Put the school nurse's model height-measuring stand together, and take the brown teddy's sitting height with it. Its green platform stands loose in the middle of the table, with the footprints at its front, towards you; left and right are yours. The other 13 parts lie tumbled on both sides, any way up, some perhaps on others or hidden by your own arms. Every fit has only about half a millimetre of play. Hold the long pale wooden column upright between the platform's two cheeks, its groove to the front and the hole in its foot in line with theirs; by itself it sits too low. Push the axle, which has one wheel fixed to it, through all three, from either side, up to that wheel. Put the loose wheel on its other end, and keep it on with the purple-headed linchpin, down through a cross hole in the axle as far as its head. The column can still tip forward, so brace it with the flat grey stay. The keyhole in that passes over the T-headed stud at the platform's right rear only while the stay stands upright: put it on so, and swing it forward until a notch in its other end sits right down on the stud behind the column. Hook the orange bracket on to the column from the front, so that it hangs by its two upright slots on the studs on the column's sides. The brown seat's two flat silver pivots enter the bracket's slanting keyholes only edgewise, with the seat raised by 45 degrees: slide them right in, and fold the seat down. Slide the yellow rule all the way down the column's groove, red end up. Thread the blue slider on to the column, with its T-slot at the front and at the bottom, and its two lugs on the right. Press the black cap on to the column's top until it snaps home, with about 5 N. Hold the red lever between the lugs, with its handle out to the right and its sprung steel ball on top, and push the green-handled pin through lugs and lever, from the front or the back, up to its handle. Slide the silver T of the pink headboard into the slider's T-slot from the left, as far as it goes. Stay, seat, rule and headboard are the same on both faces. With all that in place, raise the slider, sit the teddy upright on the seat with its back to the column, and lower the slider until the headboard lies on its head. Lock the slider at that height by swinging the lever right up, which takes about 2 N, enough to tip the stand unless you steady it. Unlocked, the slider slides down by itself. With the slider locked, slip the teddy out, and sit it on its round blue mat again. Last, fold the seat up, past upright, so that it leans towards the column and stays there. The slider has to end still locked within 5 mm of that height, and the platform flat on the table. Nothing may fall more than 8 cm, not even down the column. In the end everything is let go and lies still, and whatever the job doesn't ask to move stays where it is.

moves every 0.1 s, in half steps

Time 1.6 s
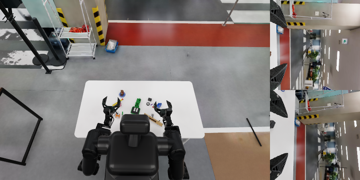C557 R561800418487513598599504513095e572784267 L454791424509491599600497491095e428788276

R498502496496500499500 L498504496494500500500
R494506492491500498500 L499508492489500501500
R489506485481500497500e548488499 L501510483480500502500e452484491
R483510480471500497500e560486506 L504514477472500502500e444482492
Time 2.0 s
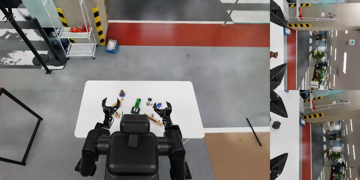C557 R561803416488524596599505511095e576783268 L453794422508504600600497492095e423786275

R475502477470498493500 L515512473466504506500
R475500479468498494500 L513514472465504504500
R474498481470498496500 L509506474466502503500
R483496483470500496500e506518565 L508506475465500504500
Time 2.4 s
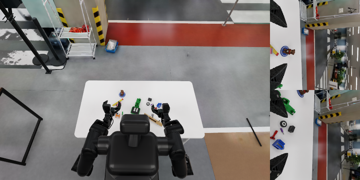C557 R555807410489549587599504511095e579784275 L456800416509532594600498491095e419785276

R481496482470502496500e490522580 L508500478468500504500e503514547
R487496484470500493500 L505502478468500504500e514518558
R480496486470500496500 L504504480468502504500
R483494489470502496500 L504504483468502504500
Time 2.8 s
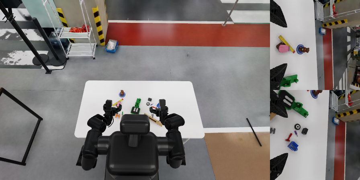C557 R551809405491568573599502510095e574789292 L457804409509557582600499490095e424789287

R479496488470502498500 L501504483468500504500
R498514475458504494500e573474606 L503504484469498503500e525504604
R497516466451504493500e653432610 L503510484466498503500
R497516461444504492500e707382624 L495526475458500506500e374456598
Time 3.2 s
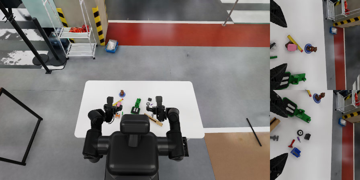C557 R544807404489576564599506511095e583784305 L459805407508568573600499490095e429790302

R511530449439504485500e705356625 L503532459447500507500e290406619
R534546445440506478500e660356611 L491542451438498508500e270372631
R544540464458506478500e592394574 L468554445436494514500e304368615
R525516489485502487500 L452558449443492518500e360378592
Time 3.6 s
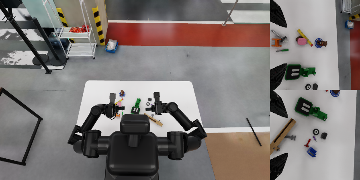C557 R545812396496593538600501508095e608764323 L463808401509584553599496489095e403776318

R505504497495500496500 L461538472466496516500e422412562
R500502497496500499500e516474516 L490516487482500509500
R500502497493500499500e519466521 L502510488485502503500
R504500498 L502506494490500502500
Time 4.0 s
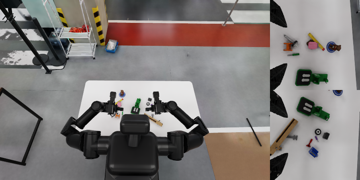C557 R545813395497594534600500508095e610760326 L460812397504592539600499490095e394765326

L497504497492500504500e484464526
L502506491489502501500e485464527
Re516474509 L497504497493500502500
Re516474509
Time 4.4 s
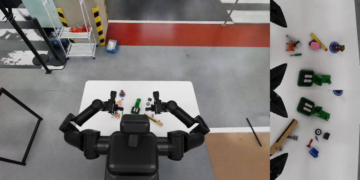C557 R545813395497594534600501508095e611758327 L460813396503594534600500490095e392760330

R506500500
hold
hold
hold
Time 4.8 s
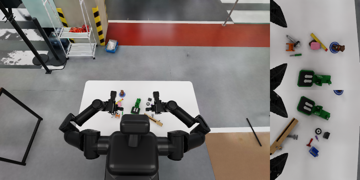C557 R545813395497594534600500508095e612757327 L460813396503594534600500490095e392760330

hold
hold
hold
hold
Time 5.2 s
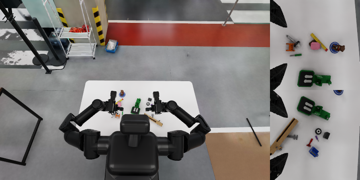C557 R545813395497594534600500508095e613756327 L460813396503594534600500490095e392759330

hold
R503500505502496501500 L496502505501504498500
R508502509502490501500 L491504508501510498500
R521508518504482501500 L479510516504520498500e472462502
R528512526506474502500e526460501 L475512523507526498500e469456503
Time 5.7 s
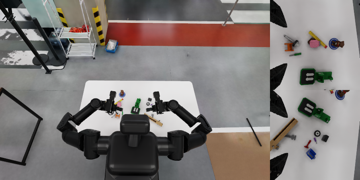C557 R546814397491593535598503519095e614754327 L459815398510593535598497479095e389756330

R535514527507470501500e526460501 L465514526507530501500
R539516528507468501500 L471516525507534498500
R535518524506468502500 L467518527508534496500
R537514528507468501500 L468518525507532498500
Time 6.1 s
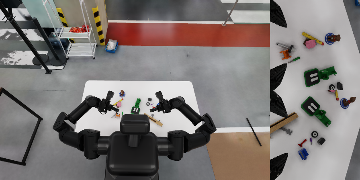C557 R552818402480591536590503543095e618748326 L453818403521591536589497455095e385751329

R532516524506468502500 L472518521505532497500
R530516523507468504500 L476516522505534497500
R530516523507468504500 L472514524507534498500
R529518519506466502500 L474514522507534498500
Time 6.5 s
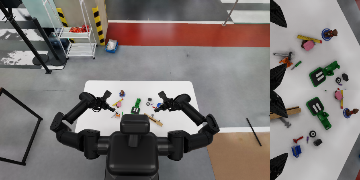C557 R556821407469588535578503562095e621745324 L449821408531589534577497437095e383748328

R529518519504468501500 L473516519507534498500
R528518516504472501500 L477516515505530497500
R521516512503480503500 L481516510503520500500
R519514508502486501500 L484512510503516500500
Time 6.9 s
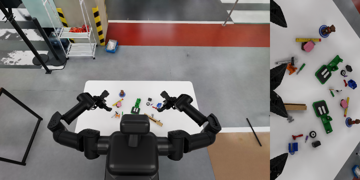C557 R561824411460586531562501578095e623741323 L445824412541586530561499421095e380743326

R518510510503488500500 L487508510501514498500
R515510510503488500500 L484510510501512498500
R514510509502488501500 L487508510503512500500
R512508507502492501500 L488508505502510501500
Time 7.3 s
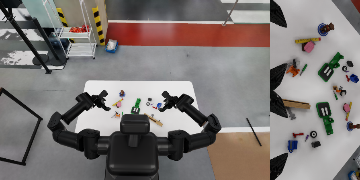C557 R563825413456585528555500584095e623740323 L443826414544585527553499415095e380743326

R512508507502492501500 L489506507503510500500
R510508506502490501500 L491506508501510498500
R509506505 L492506504
R503502503 L497502503
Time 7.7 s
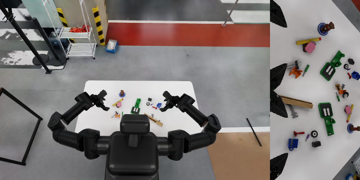C557 R564826414454585527551500586095e623740324 L441827415546585526549500413095e380743327

hold
hold
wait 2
R495502493498502496460 L503500500500500500460
R489502488496502492460 L503500500500500500460
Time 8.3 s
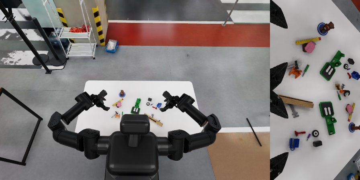C557 R565827413457586527552499586086e623740324 L442827415546585526549500413083e380743327

R475502471493500484460 L500500500500500500460
R472502458491502474465 L497500500500500500474
R463500451490502471481 L497500500500500500491
R462498449490500471491 L497500500
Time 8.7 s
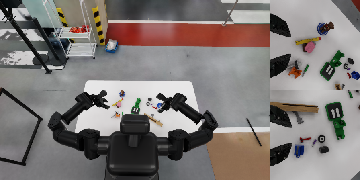C557 R562828404476595521554495584046e619742330 L442827415546585526549500413051e380743327

R460498448489500470500
R460496451489502470500
R456496453490502471500
R463500454492502469500
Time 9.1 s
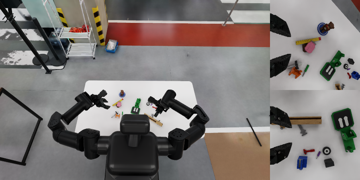C557 R554829393495599514554491584044e609745342 L441827415546585526549500413051e380743327

R481502448488504461500e430446593
R479500441485504456500e413446597
R483504446486506454500e411446590
R492508454489506457500e413450579
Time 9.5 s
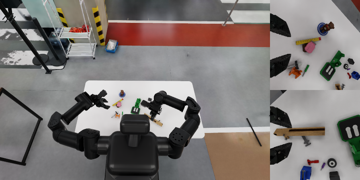C557 R549831383514599505554488583044e598738354 L441827415546585526549500413051e380743327

R505506473494504466500e438458552
R512516495499498483500
R509520502
R504522495
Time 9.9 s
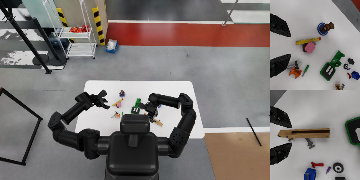C557 R551834381526597504553483583044e591735360 L441827415546585526549500413051e380743327

R501518493498500499500e491488508
R498516496e487482512
R503506503
R503508500
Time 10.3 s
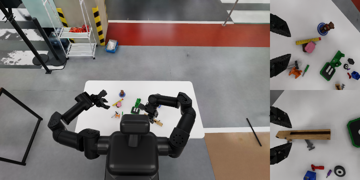C557 R551836381526596503553483583044e590733361 L441827415546585526549500413051e380743327

R500512500
R500514497e492492506
R498508499e492488506
hold
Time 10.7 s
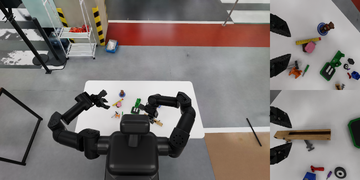C557 R551838381526596503553483583044e589732362 L441827415546585526549500413051e380743327

hold
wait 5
R499510502
R499520502
R500524500
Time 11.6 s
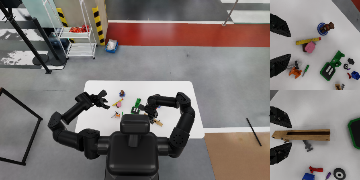C557 R551841381526596504552483583044e589733362 L441827415546585526549500413051e380743327

R501522498e488500505
R501518498e489496507
R506512502
R504510501
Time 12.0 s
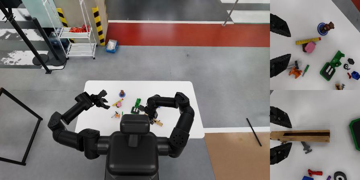C557 R551844381526596504553483583044e587733362 L441827415546585526549500413051e380743327

R504510501
R504512498
R507508498
R508504496e497492503
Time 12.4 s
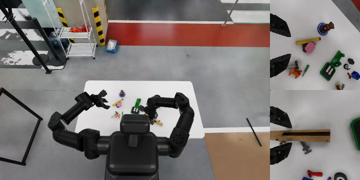C557 R552845381526597503553483583044e587734362 L441827415546585526549500413051e380743327

R507502498500502497460e497490503
R506500500500500497460
R502500501500500500464
R503500500500500500470
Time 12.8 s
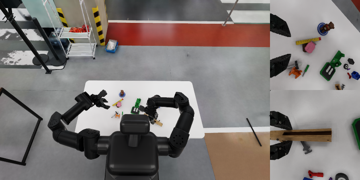C557 R552845381527596503553483583031e587733363 L441827415546585526549500413051e380743327

R503500500500502500470
R502500501500502500470
hold
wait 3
R499486502 L513502500499496502500
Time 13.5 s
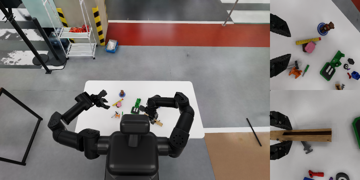C557 R553845381527596503553483583031e587732362 L441827415545585526550500413051e381743327

R497472503 L523504501496492505500
R491454511503500503490 L554508495491486505500
R488446514506500505490 L569516493488478508500
R491462511506500505490 L556508495491488505500
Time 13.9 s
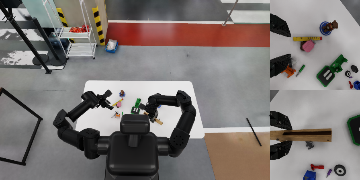C557 R552837382525597505554482582031e590728362 L449830414537589525560497420051e386748333

R485476518512502510490 L555510494491488505500
R475480523517506517490 L555520494489478509500
R479482522514506514490 L560518488489484504500
R478486520516506516490 L557518491488482505500
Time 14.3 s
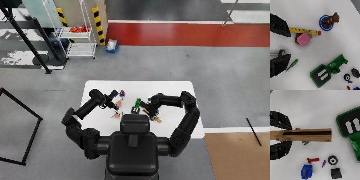C557 R548834387516598514559479578031e596727359 L459834413528593522570496429051e397756340

R468486525520506520490 L560522493487476510500
R476488516516504516490 L564516489487484503500
R473484519517506517490 L557518491486482504500e569520529
R464480530523508522490 L559522492487476510500e577510539
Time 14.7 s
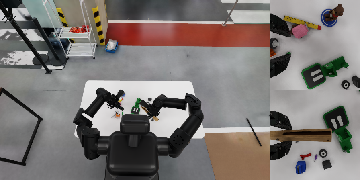C557 R542831392505596527566476572031e602728355 L470838411520596518580495440051e413764346

R475486518516504516490 L546516495489484507500
R473486517516504516490 L529512496492490504500
R464482530522508524490 L523506498495490503500
R460478532525510526490 L522504495496494499500e504486514
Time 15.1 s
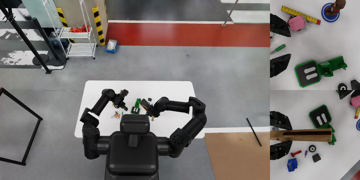C557 R536828399493591542572476564031e608730350 L477840410516598514585494447051e422765350

R461478530525510526490 L508504496e481476513
R459478531525508526490 L492502504
R461480530523508525490
R460480529523508525490
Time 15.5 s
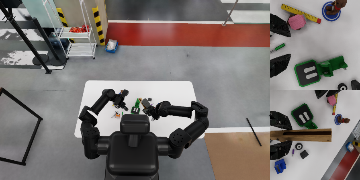C557 R528823407482579559581478555031e612734344 L477840410515598514585495447051e420762351

R460480529525508526490 Le483476511
R461482528525508526490 Le478470513
R463486526522508526490 L490500502
R461486528522510526490 L503498497
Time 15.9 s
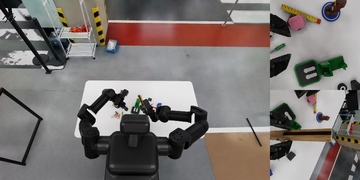C557 R521818414473561574588484545031e612741341 L477840410515598514585495447051e417759353

R459484531525510526490
R457484529525508526490 Le484472513
R460484529523508525490 Le483470514
R473492517514504514490 L492500504
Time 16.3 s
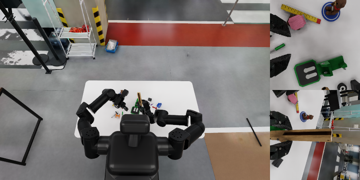C557 R514815421469543585592492538031e608750339 L477840410515598514585495447051e416757354

R474492515511504512490e480536493
R474484522514506514490e477538494
R472488518513504516490 Le489478509
R481494510508502509490 Le489476509
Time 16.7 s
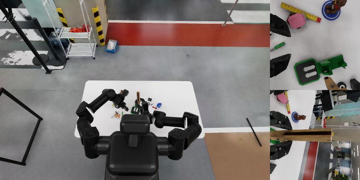C557 R511813424469533589594497534031e604756338 L477840410516598514585494447051e415755355

R486502507506502508490 L494500500
R485504508508502506490
R485510506506502505490
R486504504503500505490
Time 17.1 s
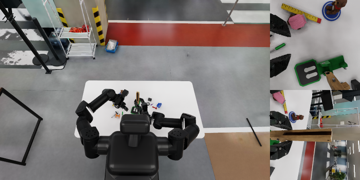C557 R509814426469528591595499532031e601759338 L477840410515598514585494447051e414754355

R492504501
R494506500 Le495484509
R493510499 Le495482509
R493506499 L496500502
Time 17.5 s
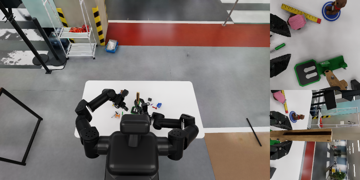C557 R509816426469527591595500532031e600761338 L477840410515598514585494447051e413752356

R491500498
R491496498
R491496498
R493496499
